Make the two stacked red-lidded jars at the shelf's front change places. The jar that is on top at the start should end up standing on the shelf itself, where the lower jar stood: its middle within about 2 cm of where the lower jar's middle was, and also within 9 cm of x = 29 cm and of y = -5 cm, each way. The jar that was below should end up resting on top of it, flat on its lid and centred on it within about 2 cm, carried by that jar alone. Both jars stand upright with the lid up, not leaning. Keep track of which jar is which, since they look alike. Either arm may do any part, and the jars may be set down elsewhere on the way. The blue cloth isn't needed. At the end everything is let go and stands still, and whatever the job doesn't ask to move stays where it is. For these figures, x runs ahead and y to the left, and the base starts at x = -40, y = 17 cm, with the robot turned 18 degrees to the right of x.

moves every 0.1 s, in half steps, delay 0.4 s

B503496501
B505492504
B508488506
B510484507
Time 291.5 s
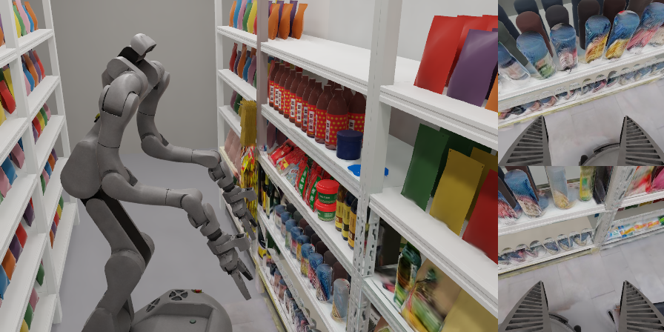C520 R507760633550586495494497400119e390654653 L513763749547588497493500400119e399654767 E500542

B511482508
B512481509
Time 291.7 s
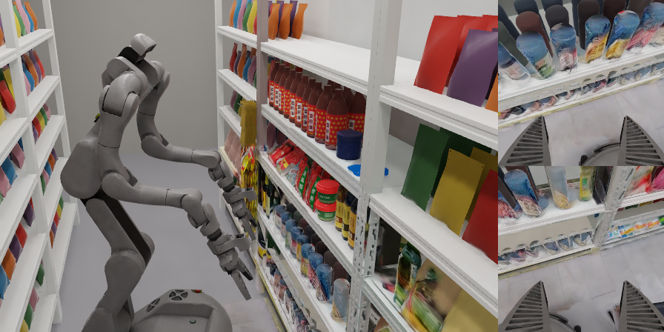C520 R507760633550586495494497400119e390654652 L513763749547588497493500400119e399654767 E500542

B512481509
B512481509
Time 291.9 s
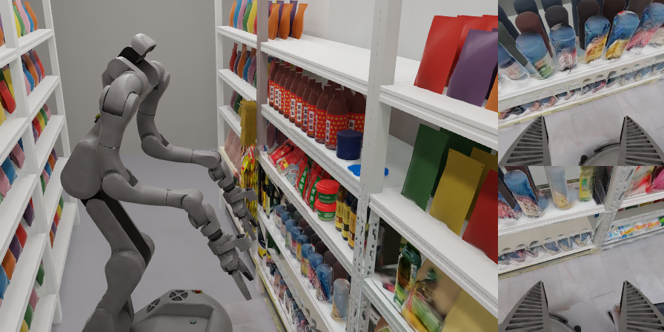C520 R508760632550586495494497400119e391654651 L513763748547588497494500400119e399654766 E500542

B512481508
B512481508
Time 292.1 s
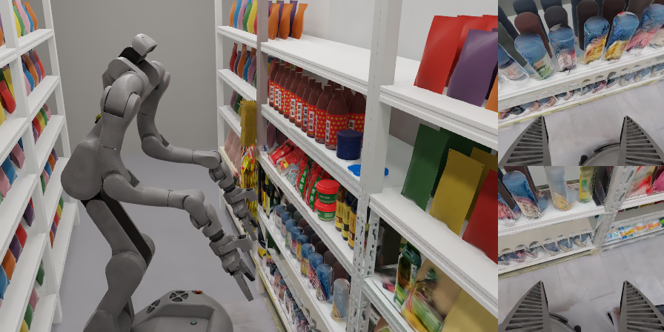C520 R510760631550586495495497400119e392654649 L514763747547588497495500400119e400654764 E500542

B512482508
B512482509
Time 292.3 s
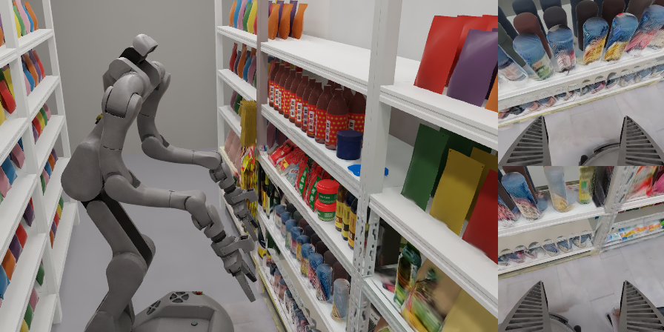C520 R511760630550586496496497400119e394654647 L514763746547588498496500400119e401654762 E500542

B512482509
B512481509
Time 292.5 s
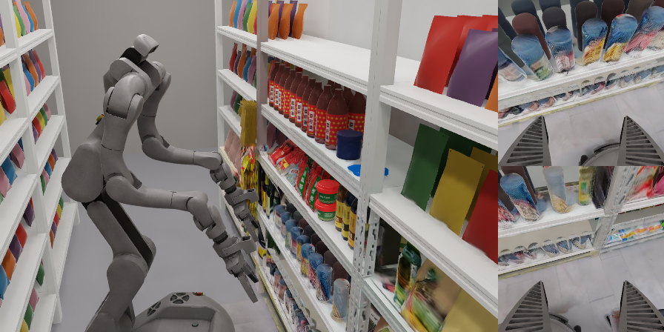C520 R513760629550586496497497400119e396654645 L515763745547588498497500400119e401654760 E500542

B512481509
B512481508
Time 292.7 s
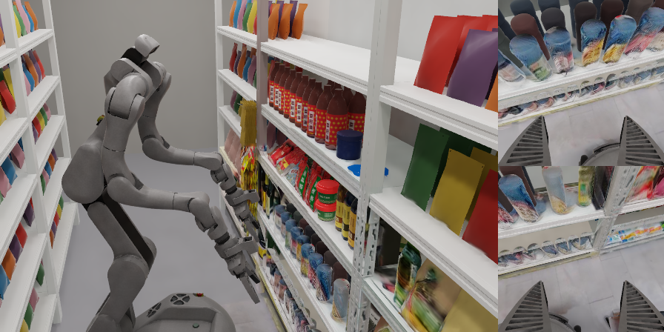C520 R515760627550586496498497400119e397654643 L516763743547588498497500400119e402654757 E500542

B512481508
B512481509
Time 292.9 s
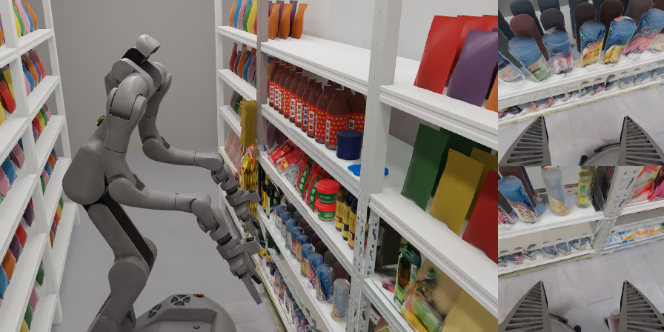C520 R516760627550586497499497400119e399654641 L517763743547588499498500400119e402654756 E500542

B512481509
B512481509
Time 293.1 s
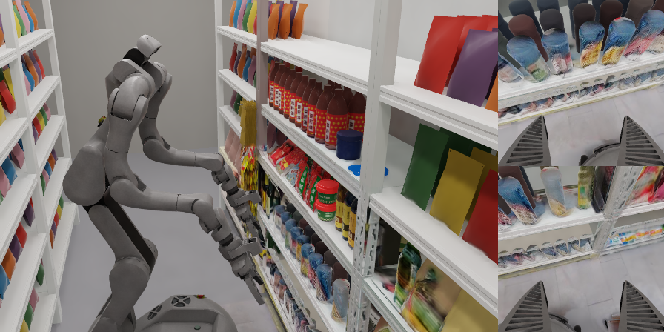C520 R519760625550586497500497400119e401654638 L517763741547588499499500400119e403654753 E500542

B512481509
B512482508
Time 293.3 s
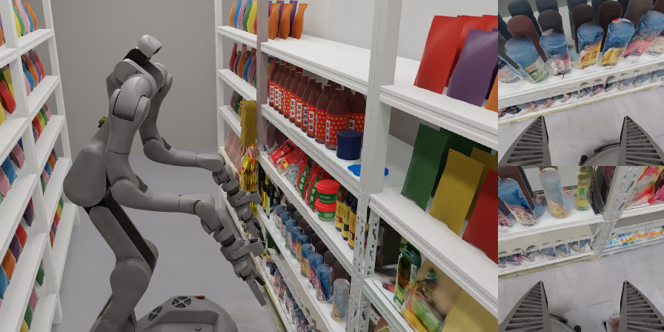C520 R520760624550586498500497400119e402654636 L518763740547588500500500400119e404654751 E500542

B512482508
B512482509
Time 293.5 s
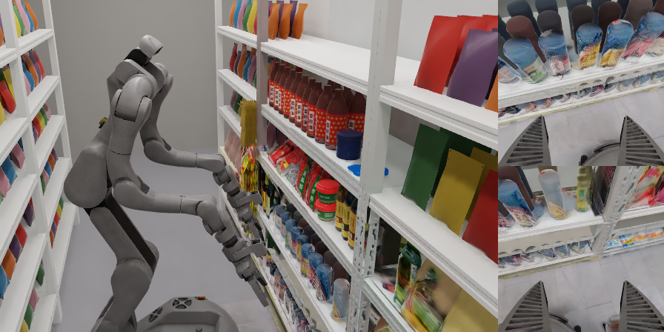C520 R522760623550586498501497400119e404654634 L519763739547588500501500400119e405654749 E500542

B512481509
B512481509
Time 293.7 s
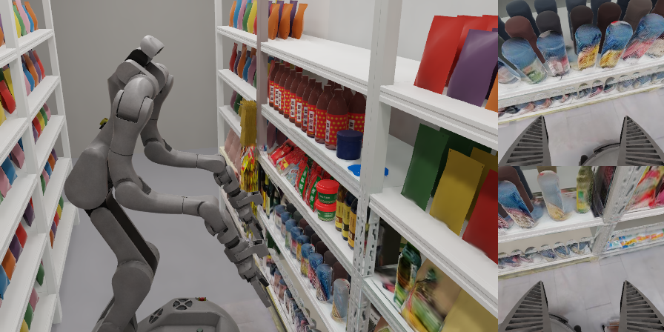C520 R524760622550586499502497400119e406654632 L520763738547588501502500400119e405654747 E500542

B512481508
B512481508
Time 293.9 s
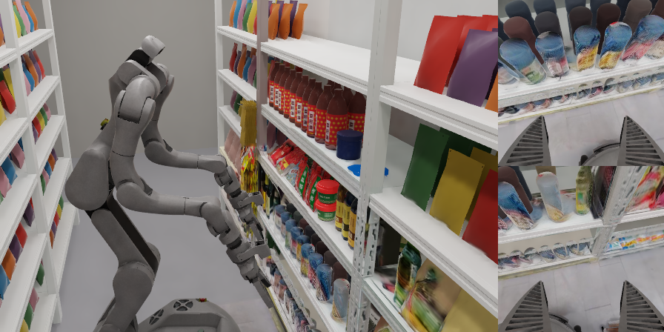C520 R526760621550586499503497400119e408654630 L521763737547588501503500400119e406654745 E500542

B512481509
B512481509
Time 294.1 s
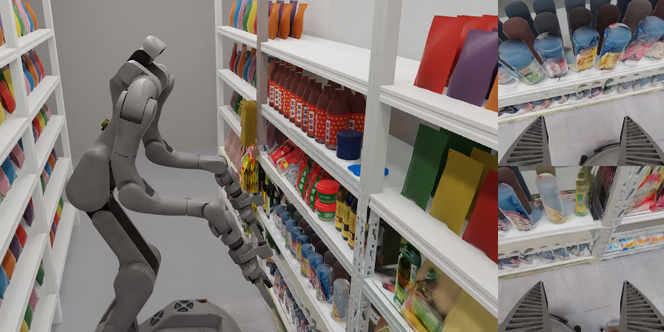C520 R528760620550586500504497400119e409654628 L522763736547588501504500400119e407654743 E500542

B512481509
B512481508
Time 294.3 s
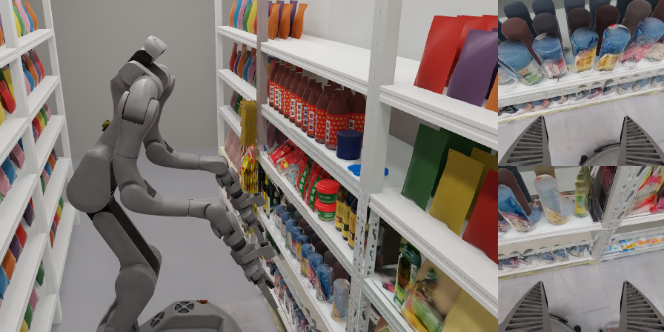C520 R529760619550586500505497400119e411654626 L522763735547588502504500400119e407654741 E500542

B512481508
B512481508
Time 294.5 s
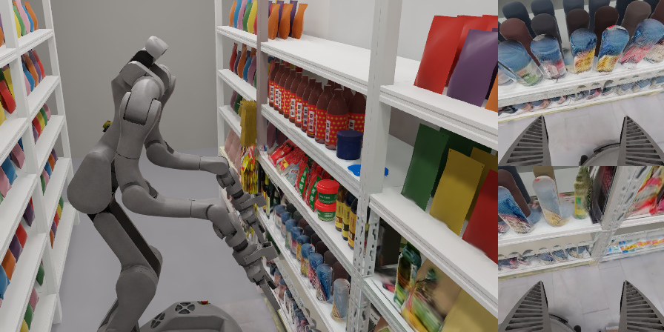C520 R532760618550586500506497400119e413654624 L523763734547588502505500400119e409654739 E500542

B512481509
B512481509
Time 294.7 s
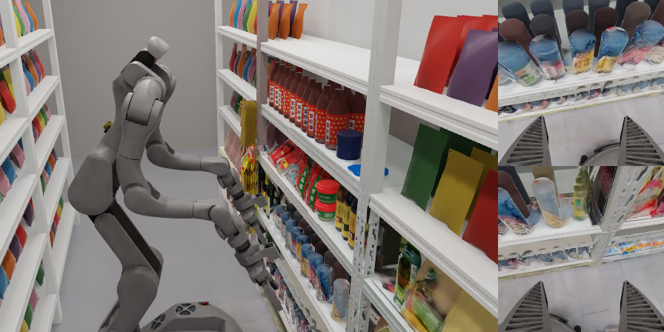C520 R534760617550586501507497400119e415654622 L524763733547588503506500400119e409654736 E500542

B511482509
B511482509
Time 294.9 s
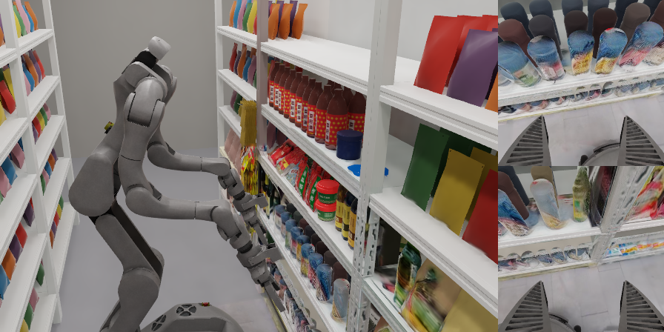C520 R535760616550586501507497400119e417654620 L525763731547588503507500400119e410654734 E500542

B511482508
B512481508
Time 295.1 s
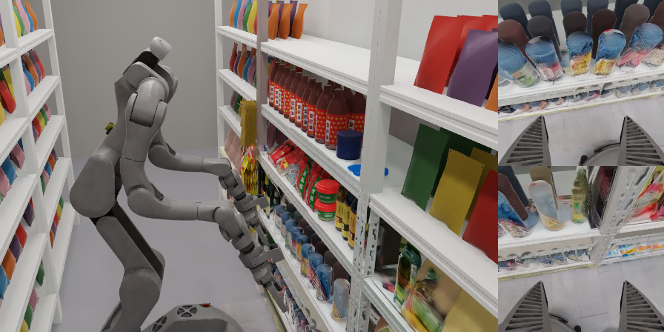C520 R537760615550586502508497400119e419654618 L526763730547588503508500400119e411654732 E500542

B509485506
B507489504
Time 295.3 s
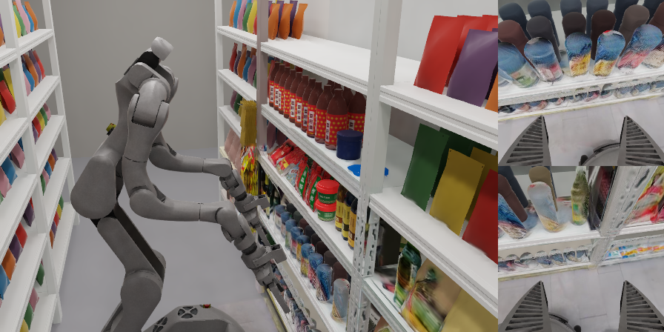C520 R539760614550586502509497400119e421654616 L527763729547588504509500400119e412654730 E500542

B504493502
hold
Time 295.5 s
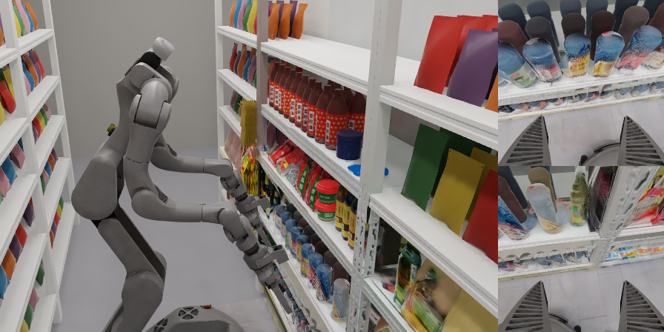C520 R541760613550586503510497401119e422654614 L528763728547588504510500400119e413654728 E500542

hold
hold
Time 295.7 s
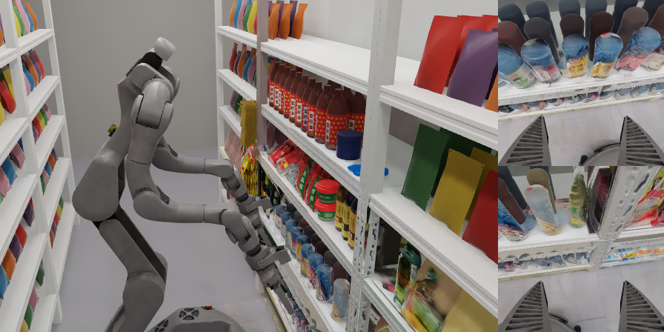C520 R543760612550586503511497401119e424654612 L529763727547588505510500401119e414654727 E500542

hold
L504498498502500498500e500500500
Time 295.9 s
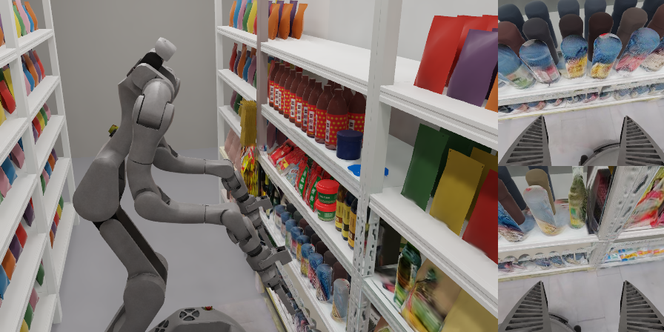C520 R543760612550586503511497401119e425654611 L529763727547588505510500401119e414654726 E500542

L517494496505502494500e500500496
L535488490509504489500e501500494
L548482487514504481500e501502490
L559470478517502476500e499502486
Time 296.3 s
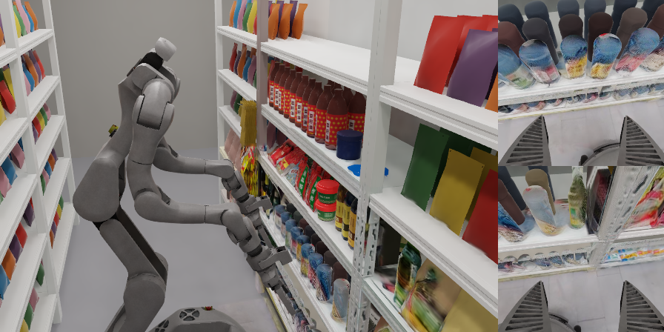C520 R543760612550586503511497401119e425654611 L529763727547588505510500401119e414654726 E500542

L566458467519502472500e500502484
L571444455517502468500e500502480
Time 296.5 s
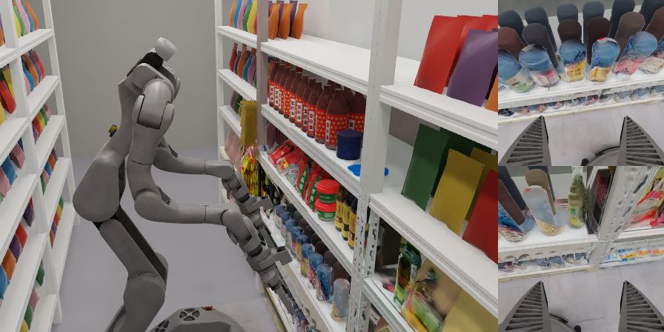C520 R543760612550586503511497401119e425654611 L532762726549587506509502400119e414655725 E500542

L568428447516502463500e498502480
L559414434514500461500e496500477
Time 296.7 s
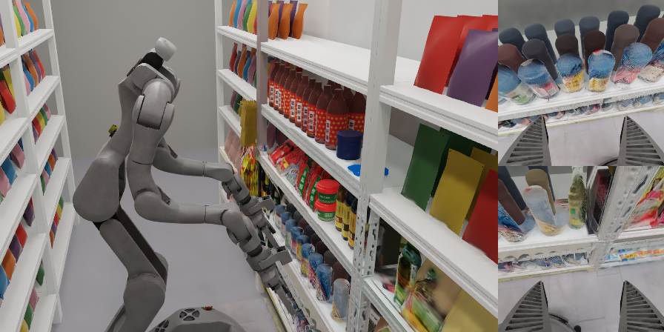C520 R543760612550586503511497401119e425654611 L536760725554584509509505400119e414655725 E500542

L548402427510498459500e496500477
L536394421507496456500e496500477
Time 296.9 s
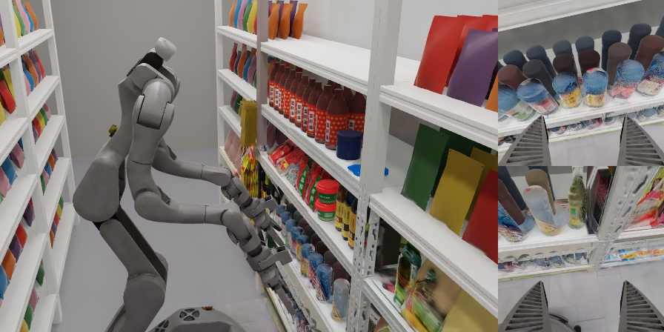C520 R543760612550586503511497401119e425654611 L545754720564575515509512401119e414655723 E500542

L520390422502494458500e496500477
L504392424496492461500e494500477
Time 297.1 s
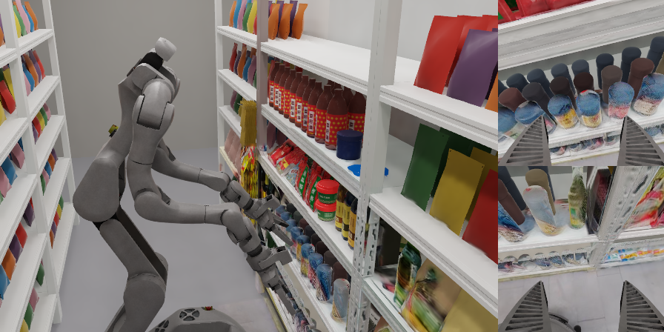C520 R543760612550586503511497401119e425654611 L552746714574565519510517402119e414655720 E500542

L491398433492492463500e494498477
L482408440491492467500e494498481
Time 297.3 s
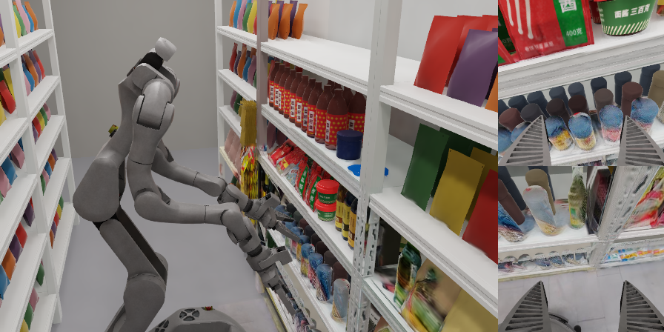C520 R543760612550586503511497401119e425654611 L557735706583552521514518403119e414655718 E500542

L475422449491492473500e496498483
L476436461490494479500e495498487
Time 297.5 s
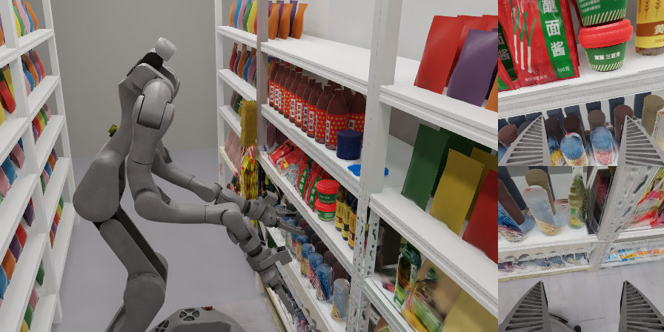C520 R543760612550586503511497401119e425654611 L559723697589539523519516403119e414655716 E500542

L479454474492496485500e495498491
L486474484495498491500e497500494
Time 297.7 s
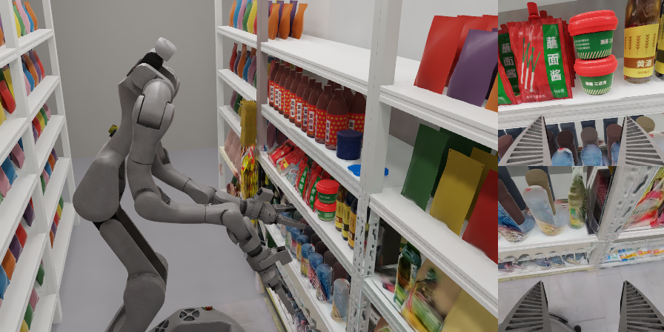C520 R543760612550586503511497401119e425654611 L558713691593528525523510403119e413655714 E500542

L493490493e498500496
L498498498
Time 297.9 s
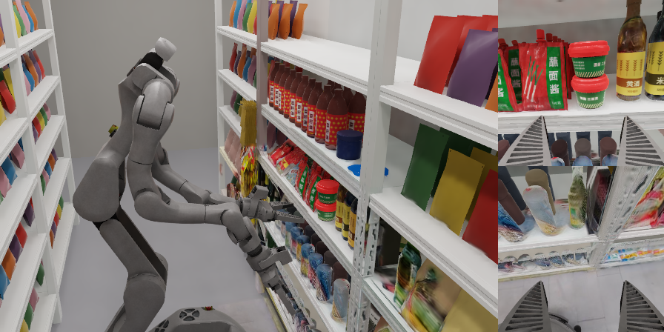C520 R543760612550586503511497401119e425654611 L555705686594520527526504404119e413655712 E500542

hold
hold
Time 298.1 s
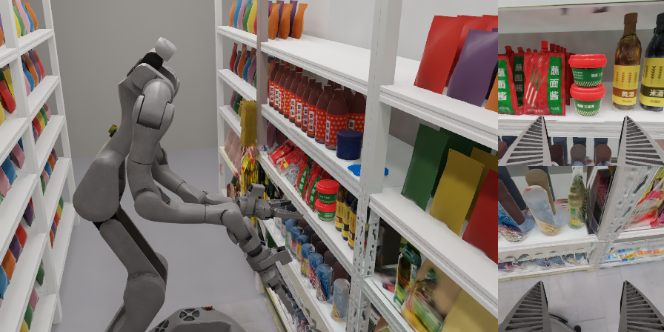C520 R543760612550586503511497401119e425654611 L554701683595517527528500404119e413655711 E500542

hold
R503494510504498496477 L508492499502498498475
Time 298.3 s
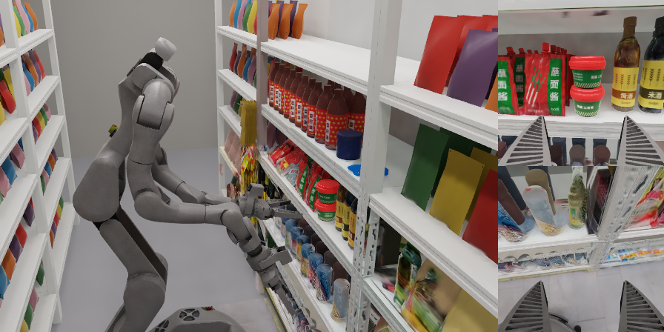C520 R543760612550586503511497401119e425654611 L553700683595516527528500404119e412655711 E500542

R506486519509496493477 L516484500502498498475
R506484523507494493492 L522480500500498500491
R506484521503494492500 L524482501500496500500
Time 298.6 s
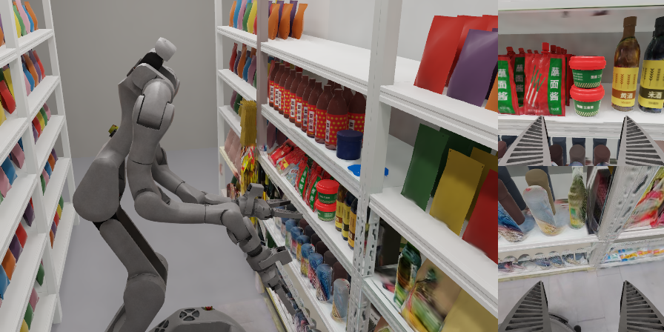C520 R543760612550586503511497401119e425654611 L553701683595516527528500404119e412655711 E500542

R507484527501494490500 L524482501
R505484529501494490500 L524482503e508498481
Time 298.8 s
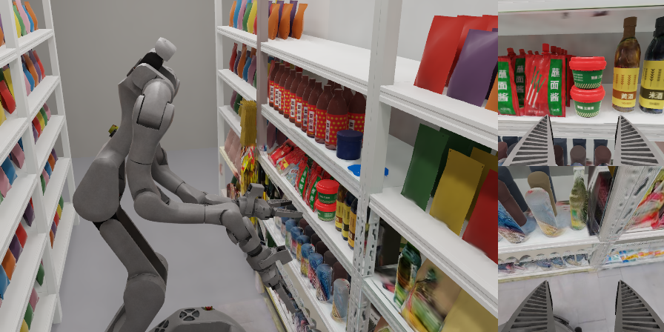C520 R544759613551586505512499401099e424654611 L554700683595516528529500404097e413655711 E500542

R506484523501494492500 L524482504500496500500e508498481
R506484521501494492500 L520484498
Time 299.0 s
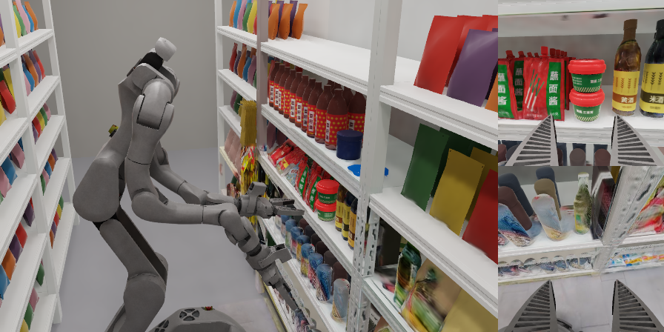C520 R545757614554584507514500401094e422654610 L556698683594516529529500404092e414655710 E500542

R505484525501494490500 L522482498500496500500
R505484527501494490500 L522480500
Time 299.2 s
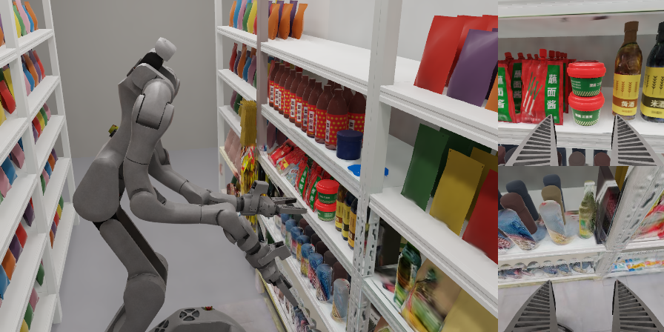C520 R546756617556582509516500401095e421654610 L558696683594515530530500405093e415655708 E500542

R505484525501494492500 L524480501500496500500
R506482523503494492500 L524482503
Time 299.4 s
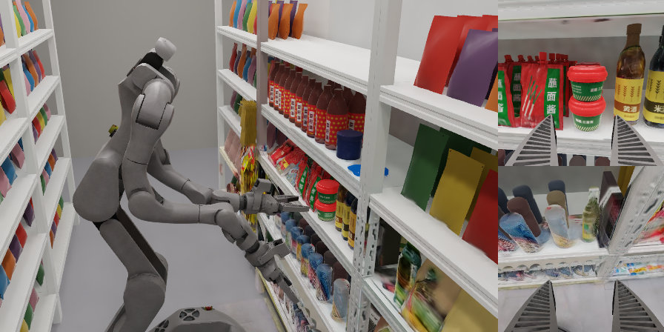C520 R547754619559580510517500401095e419654610 L560695684594516531532500405093e416655707 E500542

R505482525503492490500 L524482503502496498500
R505484527501492490500 L522482504
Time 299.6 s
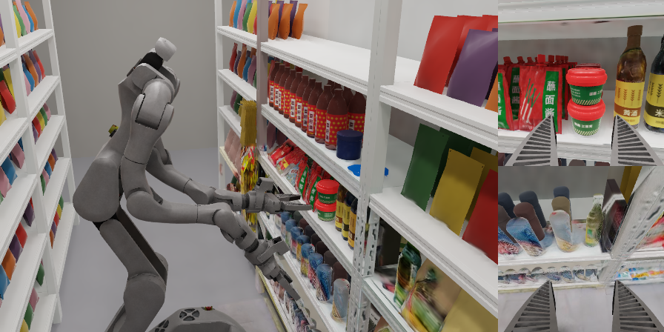C520 R547752622561578512519500402095e418653609 L562693683593516532533500406093e418655706 E500542

R505486527501494492500 L524482503
R503486524503494492500 L524482503500496500500
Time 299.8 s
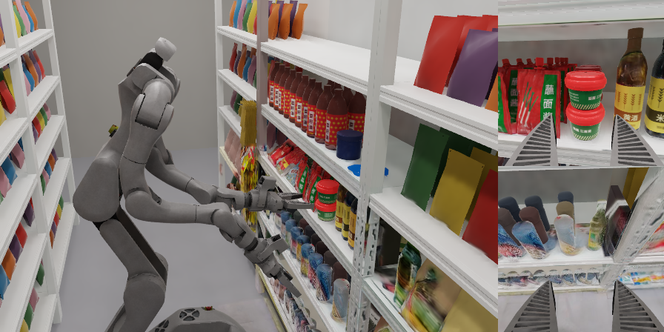C520 R548751624563576513521500402095e416653609 L564691683593516533534499406093e419655705 E500542

R500492516501496494500 L516486500
R497500508 L506496501
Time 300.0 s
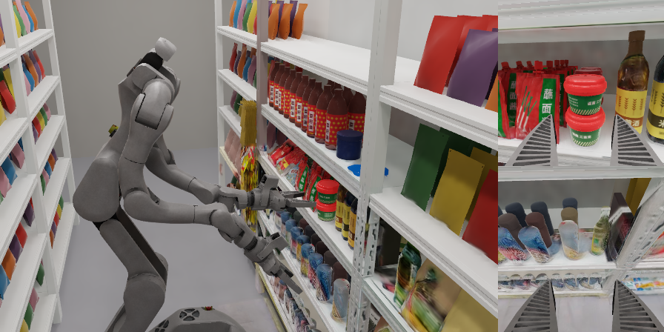C520 R549749626565574516523500403095e415653608 L566690684593515535535500406093e421655704 E500542

R498502504
hold
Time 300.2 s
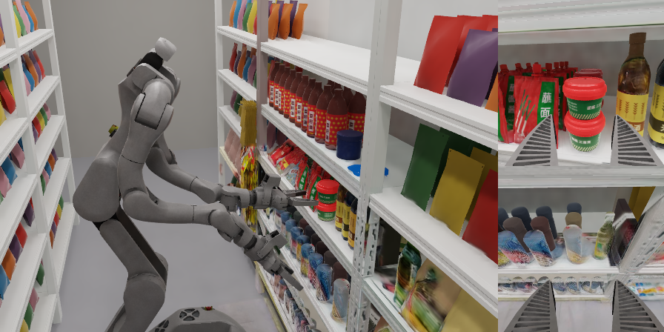C520 R550747628567572517525500403095e414653608 L568688684592515535536500407093e423655703 E500542

hold
L510502505
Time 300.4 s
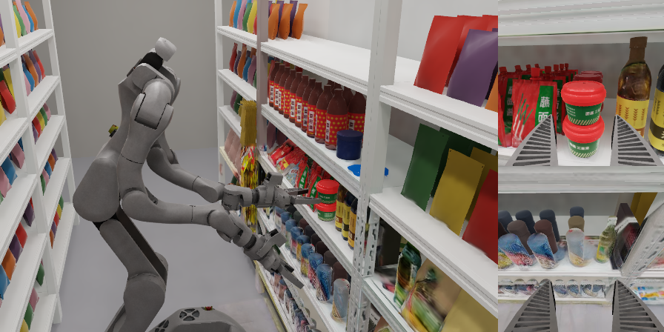C520 R550746630568571518526500403095e414652608 L570687684592515536537499407093e424654702 E500542

L519502508
L523502508
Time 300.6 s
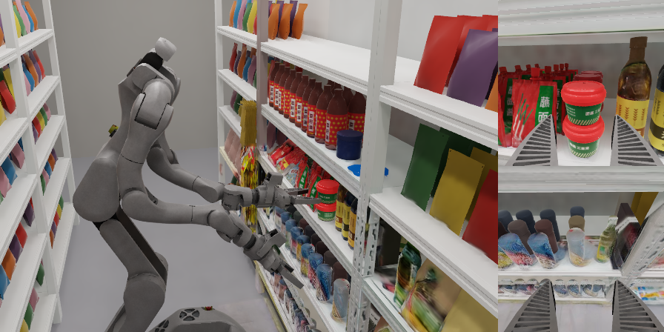C520 R550746630568571518526500403095e414652608 L570687684592515536537499407093e424654702 E500542

L523504506500502502500
L523506506
L523504508
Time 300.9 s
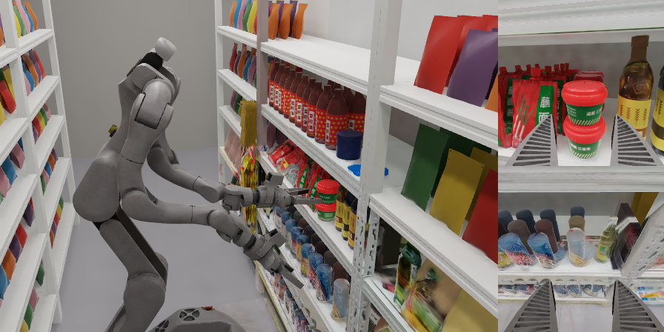C520 R550746630568571518526500403095e414652608 L571687685592514537537500407093e425654702 E500542

L525504509e527500515
L525506509e526500517
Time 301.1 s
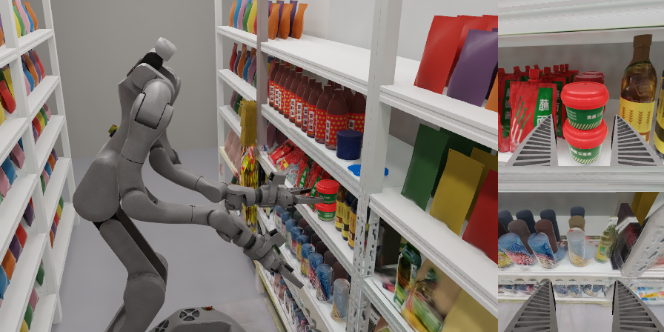C520 R550746630568571518526500403095e414652608 L573687686592514537537501407093e427654703 E500542

R503492508502498498500 L525502511
R506486519503496494500 L523502510
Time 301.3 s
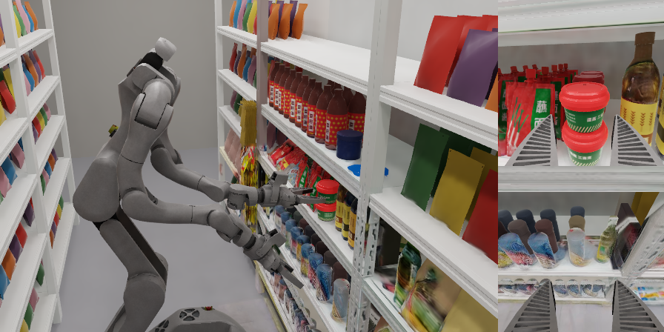C520 R550746630568571518526500403095e414652608 L575687687592515536536501407093e428654703 E500542

R507482525503494490500 L523502508
R505484525503492490500 L523504508
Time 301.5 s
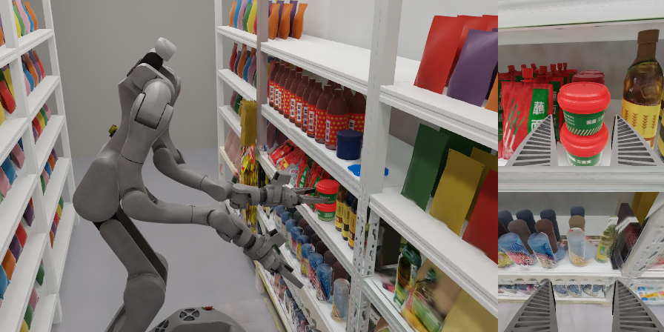C520 R550746630568571518526500403095e414652608 L578688687592515536536501407093e431654704 E500542

R506486523503492492500 L523504506
R506484523503494492500 L522502504
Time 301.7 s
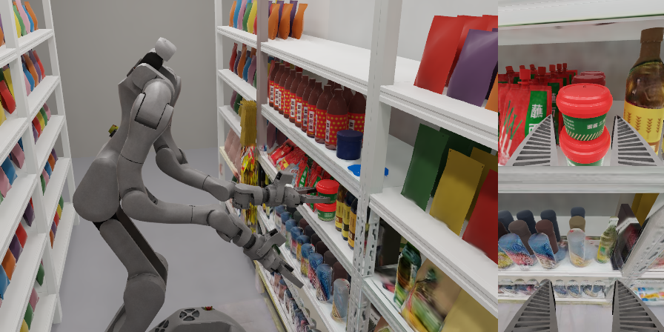C520 R550745631569570519527500404095e413652608 L580687688592515536536501407093e433654705 E500542

R506482523503494492500 L516500504
R505484525503494492500 L512502503e515500514
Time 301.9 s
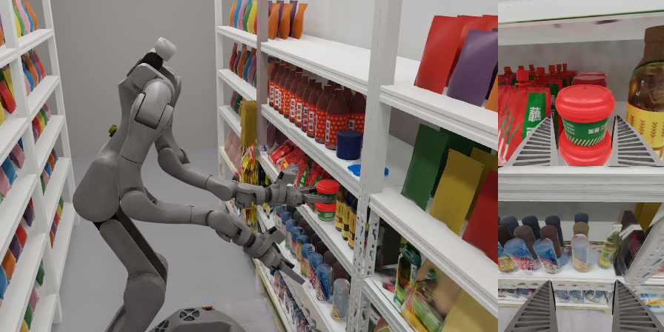C520 R551743633571567521529500404095e413652608 L582688689592515536536501407093e435654705 E500542

R508484523503494492500 L508502503498500502468e513500513
R505484525503494492500 L506500505498500502468
